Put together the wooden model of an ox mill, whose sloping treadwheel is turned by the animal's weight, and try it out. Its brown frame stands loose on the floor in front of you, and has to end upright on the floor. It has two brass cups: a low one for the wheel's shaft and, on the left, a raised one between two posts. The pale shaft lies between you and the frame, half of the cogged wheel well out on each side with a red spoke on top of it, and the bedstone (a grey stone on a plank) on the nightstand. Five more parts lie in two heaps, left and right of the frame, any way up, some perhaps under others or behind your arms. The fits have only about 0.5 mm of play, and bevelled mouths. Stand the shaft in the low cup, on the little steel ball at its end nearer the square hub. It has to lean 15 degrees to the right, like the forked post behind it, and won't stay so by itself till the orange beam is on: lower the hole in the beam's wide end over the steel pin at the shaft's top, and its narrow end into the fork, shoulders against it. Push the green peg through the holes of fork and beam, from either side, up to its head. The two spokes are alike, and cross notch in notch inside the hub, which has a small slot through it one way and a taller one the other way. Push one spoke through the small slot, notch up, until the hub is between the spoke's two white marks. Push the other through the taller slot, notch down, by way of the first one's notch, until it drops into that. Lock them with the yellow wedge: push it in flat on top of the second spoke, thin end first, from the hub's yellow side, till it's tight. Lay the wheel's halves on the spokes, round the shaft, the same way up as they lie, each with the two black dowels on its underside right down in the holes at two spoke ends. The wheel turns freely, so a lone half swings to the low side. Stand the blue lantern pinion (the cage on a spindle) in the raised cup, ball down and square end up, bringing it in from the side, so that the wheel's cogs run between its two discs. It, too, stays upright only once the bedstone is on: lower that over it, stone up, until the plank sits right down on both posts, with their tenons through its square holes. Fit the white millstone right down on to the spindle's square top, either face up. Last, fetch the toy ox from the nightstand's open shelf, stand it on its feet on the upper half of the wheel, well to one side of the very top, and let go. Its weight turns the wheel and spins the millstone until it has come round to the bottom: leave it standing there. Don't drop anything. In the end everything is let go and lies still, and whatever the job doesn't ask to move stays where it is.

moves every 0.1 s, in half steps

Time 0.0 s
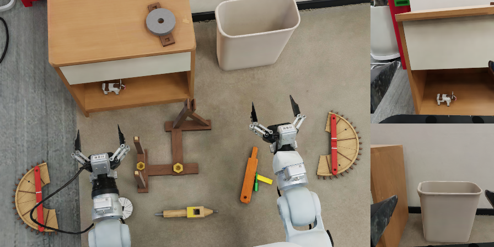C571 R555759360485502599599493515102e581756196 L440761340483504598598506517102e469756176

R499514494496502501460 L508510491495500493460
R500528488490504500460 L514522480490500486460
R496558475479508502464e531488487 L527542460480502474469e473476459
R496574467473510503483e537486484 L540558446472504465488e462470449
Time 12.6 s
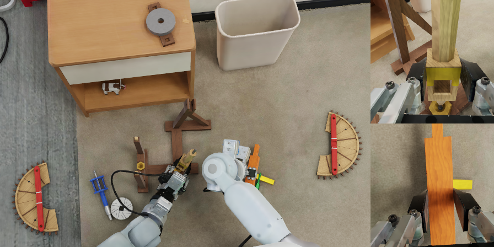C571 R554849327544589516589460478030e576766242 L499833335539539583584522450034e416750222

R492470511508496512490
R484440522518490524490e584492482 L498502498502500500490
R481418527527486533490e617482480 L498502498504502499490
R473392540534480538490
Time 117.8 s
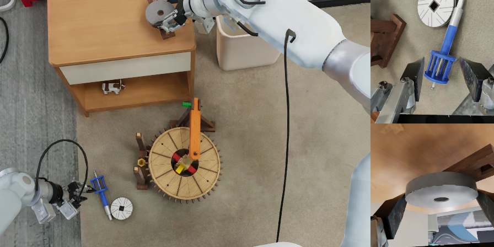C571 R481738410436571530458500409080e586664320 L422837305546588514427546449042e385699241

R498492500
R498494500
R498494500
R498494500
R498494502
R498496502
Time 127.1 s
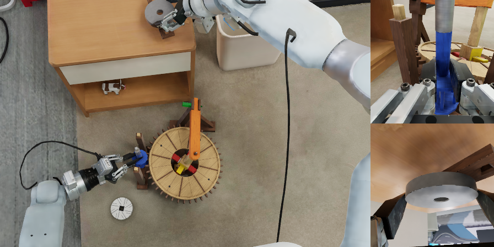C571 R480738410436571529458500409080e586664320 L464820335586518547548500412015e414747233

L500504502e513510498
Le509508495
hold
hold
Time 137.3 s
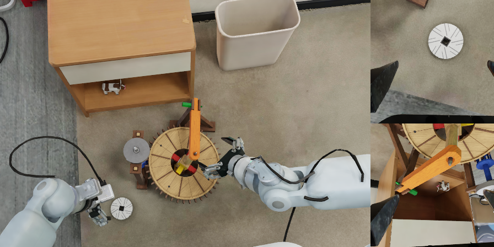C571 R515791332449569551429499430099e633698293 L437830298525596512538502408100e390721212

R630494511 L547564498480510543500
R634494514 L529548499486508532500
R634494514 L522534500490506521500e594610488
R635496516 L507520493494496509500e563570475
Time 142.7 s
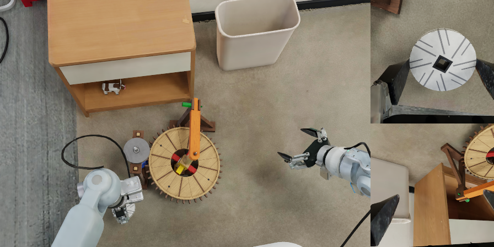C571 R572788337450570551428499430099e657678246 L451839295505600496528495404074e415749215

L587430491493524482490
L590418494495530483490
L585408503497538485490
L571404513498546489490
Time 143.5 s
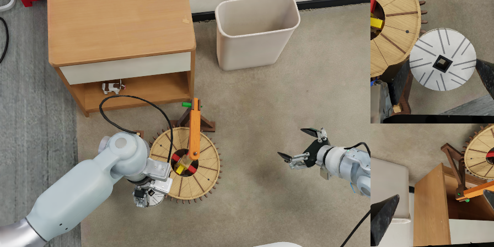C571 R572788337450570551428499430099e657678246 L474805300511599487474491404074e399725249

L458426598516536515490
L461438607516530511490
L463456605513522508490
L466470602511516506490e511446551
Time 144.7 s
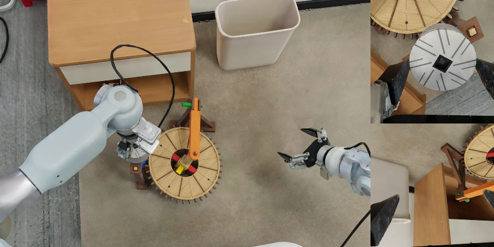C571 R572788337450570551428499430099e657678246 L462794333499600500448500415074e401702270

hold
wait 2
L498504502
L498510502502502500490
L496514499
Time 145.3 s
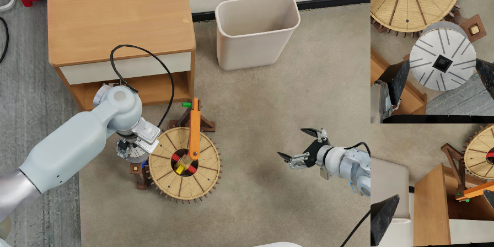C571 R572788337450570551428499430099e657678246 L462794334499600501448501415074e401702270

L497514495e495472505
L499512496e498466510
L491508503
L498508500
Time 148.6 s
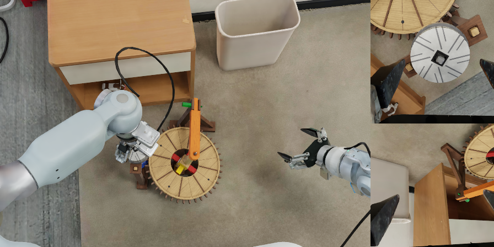C571 R572788337450570551428499430099e657678246 L461797333499600501447500415086e401692273

L494438509505498497500e486458489
L477460526511492494472e478468478
L457486545519486493472
L437530556526476490480
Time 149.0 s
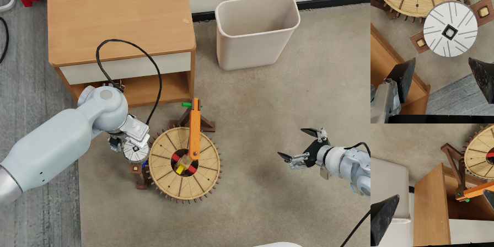C571 R572788337450570551428499430099e657678246 L456791340503599513455513412061e396688268

L431556569531472487495
L427574570529468487500
L429578577530466489500
L437582580528466491500
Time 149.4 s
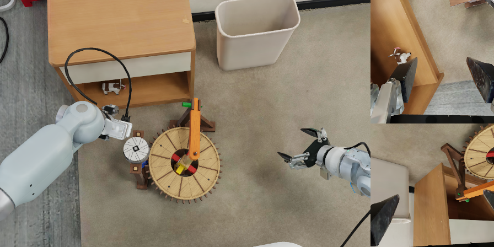C571 R572788337450570551428499430099e657678246 L444803355507594534474535410059e393696261

L443588579528466491500
L454584587530468493500e532584504
L460584586529472495500e543590510
L474562589529480495500
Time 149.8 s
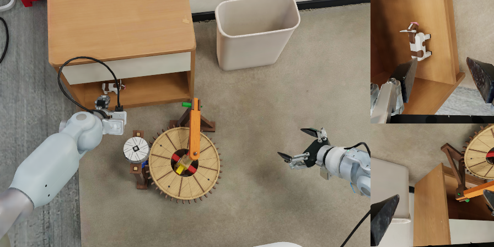C571 R572788337450570551428499430099e657678246 L436819374503583556495556417059e399711261

L477546583529488497500
L484520566524496500500
L488510543518500503500
L492502523510500502500
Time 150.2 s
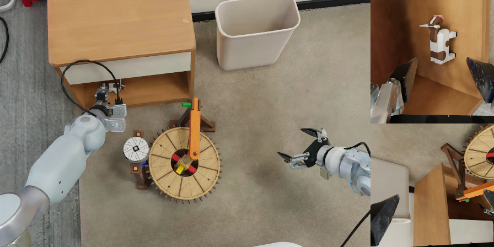C571 R572788337450570551428499430099e657678246 L433824389501571571498571429059e406720264

L497502506
hold
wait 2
L497508520
L493518539500496500500
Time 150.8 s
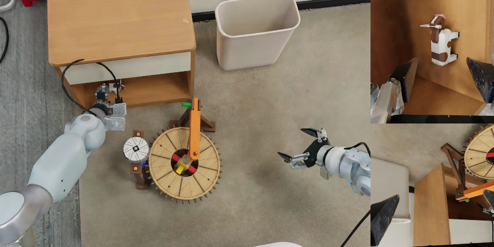C571 R572788337450570551428499430099e657678246 L433826391501571571499571429059e409722266

L491532551
L488542557
L481532537
L480526523
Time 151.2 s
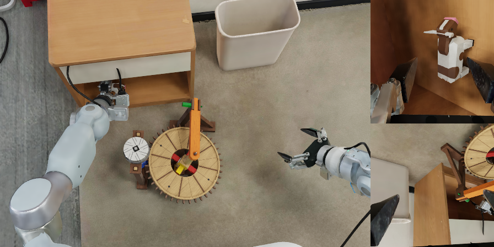C571 R572788337450570551428499430099e657678246 L434832400501570571499571430059e419726274

L484524522
L497518518
L492512509
L489506504
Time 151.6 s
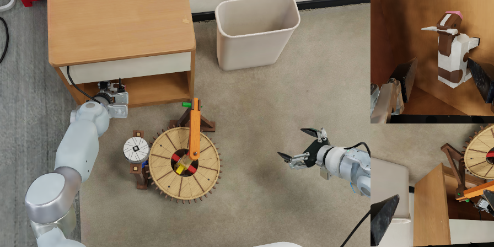C571 R572788337450570551428499430099e657678246 L432835403500570571499571430059e426728277

L496502501
L501506494500500498460
L500512486500500498460
L500506488500500500460
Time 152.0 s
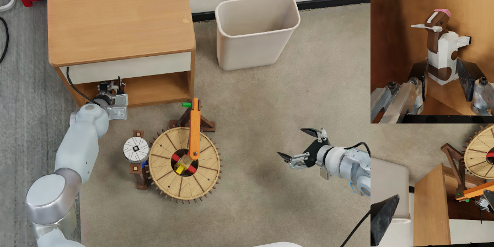C571 R572788337450570551428499430099e657678246 L432836402500570571500571430032e426728276

L499494496498500500469
L501484494498500500469
L499472492500500500469
L504472476
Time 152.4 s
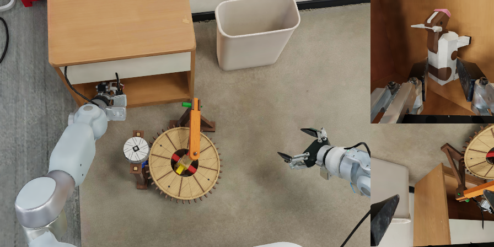C571 R572788337450570551428499430099e657678246 L431834400499571570500570429032e422727274

L506476465
L511488472
L513492474
L511492473
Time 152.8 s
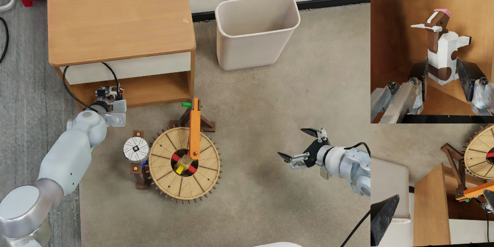C571 R572788337450570551428499430099e657678246 L432831394500571571500571429032e413725269

L503494474
L504496478
L505496483e487504481
L502496490e492506486
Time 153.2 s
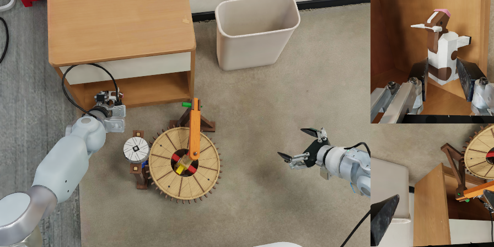C571 R572788337450570551428499430099e657678246 L432830389500571571500571429032e410724265

L502496490
L502494490
L500494488
L502494488
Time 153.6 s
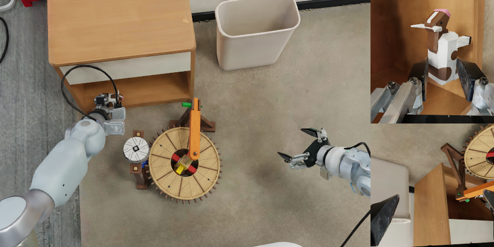C571 R572788337450570551428499430099e657678246 L432829387500571570500570429032e408724263

L501496494
hold
hold
hold
L511484496500504498490
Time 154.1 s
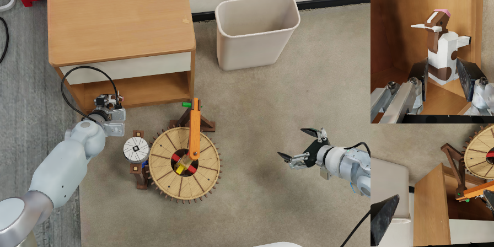C571 R572788337450570551428499430099e657678246 L432829386500571570500570429032e407724263

L522472490499508496490
L544446481497518491490
L561424474498526487490
L575408465499530486490
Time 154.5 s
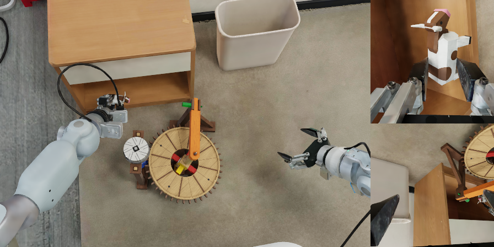C571 R572788337450570551428499430099e657678246 L439820382512572568496569428032e401718259

L585406456497534485490
L591414443498540487490
L587422432500544488490
L586440416500546490490
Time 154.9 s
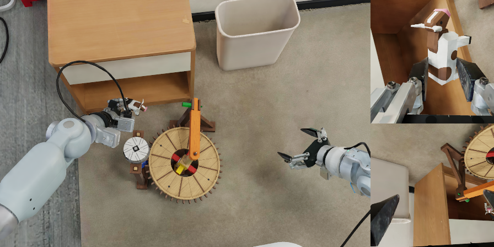C571 R572788337450570551428499430099e657678246 L456803370537571560483569430032e392709253

L585446409501548492490e478484464
L586454404504544499490e480490462
L582456405508538503490
L584462393510532514490
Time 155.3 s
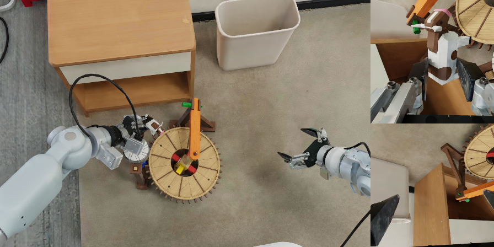C571 R572788337450570551428499430099e657678246 L472793352554569548462571441032e388705245

L580468390515524521490
L576476381516518525490
L564488377515512531490
L550522391512508526490e500520478
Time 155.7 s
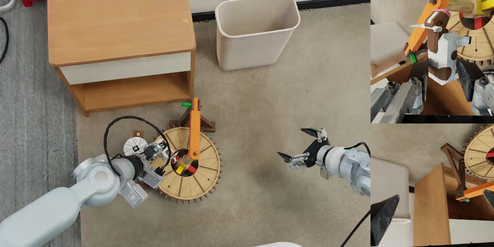C571 R572788337450570551428499430099e657678246 L484790329542574552439566456032e385703238

L538548411509504520490e508536489
L516590444502500511490
L510612469497502504490
L490618488
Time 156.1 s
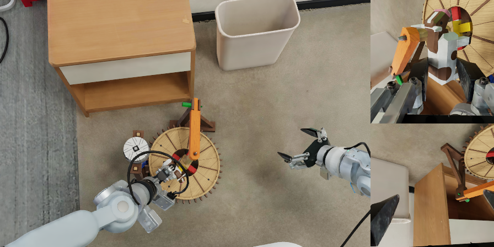C571 R572788337450570551428499430099e657678246 L488807320538575553434563459032e388710238

L487606494
L491574496e516536499
L491550496e511526494
L496520501
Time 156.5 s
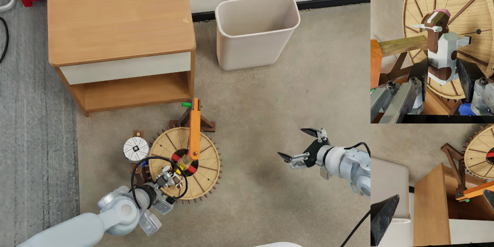C571 R572788337450570551428499430099e657678246 L486820319537576553433562458032e391717239

L500506502
hold
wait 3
L498506502
L496510501
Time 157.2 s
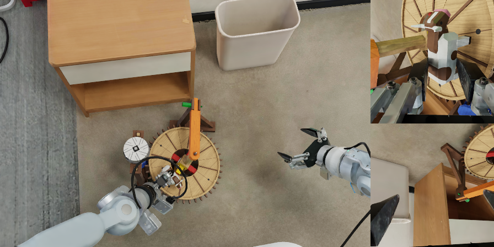C571 R572788337450570551428499430099e657678246 L486821319537576553434562458032e391717239

L496510501
L496512499
L496514499
L494514499
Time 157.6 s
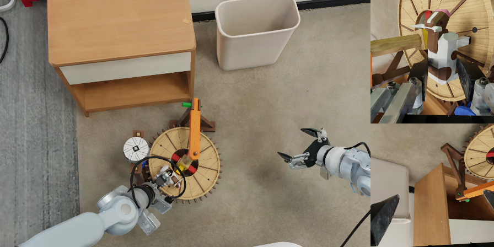C571 R572788337450570551428499430099e657678246 L485823320537576553434562458032e391718239

L496510497
L498508498
L501508496
L501508496
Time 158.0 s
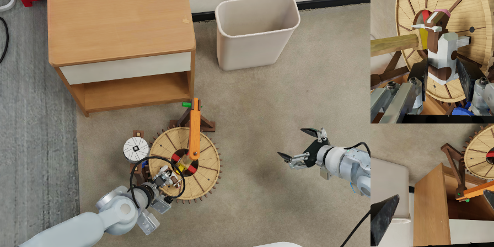C571 R572788337450570551428499430099e657678246 L485824320537576553434562458032e392718239

L499510496
L498510498
L498508498
L499508496
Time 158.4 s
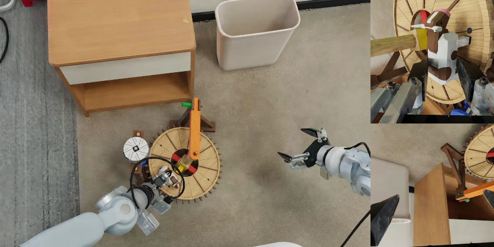C571 R572788337450570551428499430099e657678246 L484825320537576553434562458032e392719239

L499510496
L497512495
L497510495
L500500500500500500490
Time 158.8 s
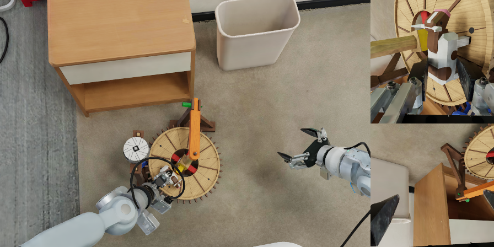C571 R572788337450570551428499430099e657678246 L485826320538576554434563458032e392719239

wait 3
L498502498500500500526
L500502500500500500526
L498502500500500500522
L498502498500500500507
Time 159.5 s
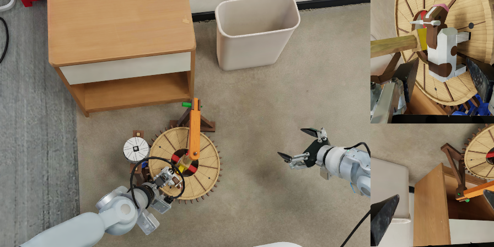C571 R572788337450570551428499430099e657678246 L485826320538575554434563459056e392719239

hold
hold
hold
L498496498
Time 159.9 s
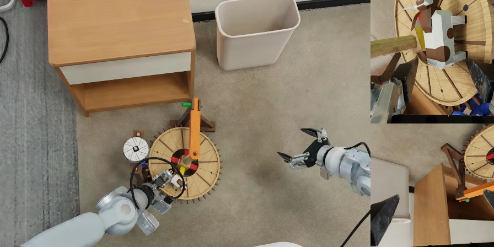C571 R572788337450570551428499430099e657678246 L485826320538575554434563459057e392718239

L495492493
L491476484
L486464477
L475446471502500502500
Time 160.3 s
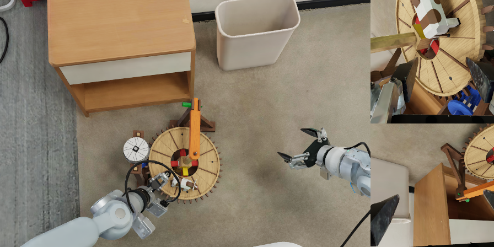C571 R572788337450570551428499430099e657678246 L481821316537576554434562458057e389714235

L466432465506500503500
L450418471516498511500
L437410477524498516500
L426408485525498517500
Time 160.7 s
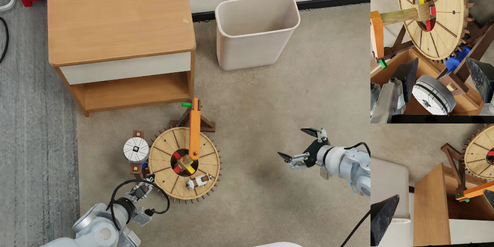C571 R572788337450570551428499430099e657678246 L470807312530572562429561464057e383703224

L409412496527496519500
L398430502511498506500
L392446503493502493500
L379456519480502486500
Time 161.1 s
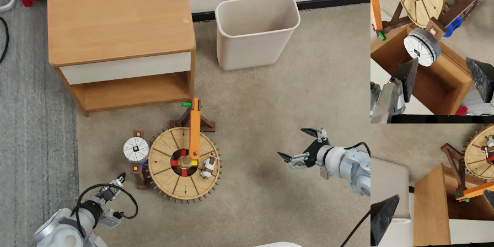C571 R572788337450570551428499430099e657678246 L448793310529571564428561466057e380685208

L380468523473502481500
L403474530480500484500
L424484525487498492500
L467492512494500497500
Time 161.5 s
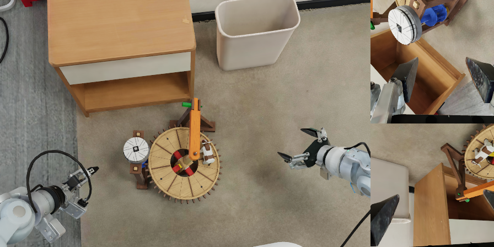C571 R572788337450570551428499430099e657678246 L432789313538576553434562458057e380680203

L486494510
hold
hold
hold
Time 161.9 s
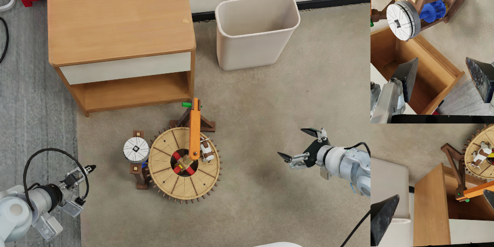C571 R572788337450570551428499430099e657678246 L431789313537576554434562458057e380680203

hold
hold
hold
hold
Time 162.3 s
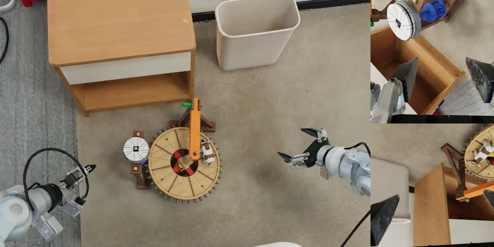C571 R572788337450570551428499430099e657678246 L431789314537576554434562458057e380680203

hold
hold
hold
hold
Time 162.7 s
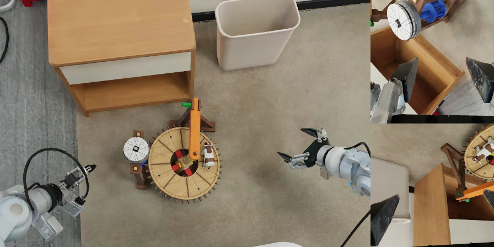C571 R572788337450570551428499430099e657678246 L431788314537576554434562458057e380680203

hold
hold
hold
hold
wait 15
done
